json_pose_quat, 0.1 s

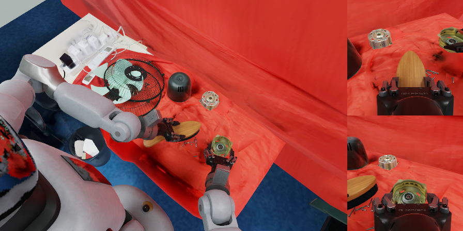R 479 -140 55, 76 38 -53, 44 -90 -1, 75. L 437 16 33, 63 -33 -70, -46 -89 0, 53. Camera 120 -212 960, 33 30 -90, 67 -74 0
{"right": {"position": [0.479, -0.140, 0.055], "rotation": [0.113, -0.852, -0.195, -0.473], "gripper": 0.075}, "left": {"position": [0.437, 0.016, 0.033], "rotation": [0.093, 0.896, -0.220, 0.375], "gripper": 0.053}}

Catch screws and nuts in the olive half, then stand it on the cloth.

{"right": {"position": [0.420, -0.144, 0.055], "rotation": [0.113, -0.850, -0.205, -0.472], "gripper": 0.035}, "left": {"position": [0.433, 0.014, 0.031], "rotation": [0.090, 0.897, -0.221, 0.371], "gripper": 0.012}}
